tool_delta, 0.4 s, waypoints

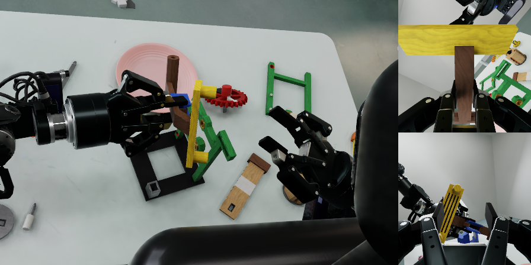R 245 499 296, -89 -27 38, 36 11 92, 57. L 122 565 345, 95 5 32, 13 85 -51, 23. Camera 857, 23 85 47, 96 -27 0

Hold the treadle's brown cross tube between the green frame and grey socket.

R498470514499506520499 L519477512512510495484
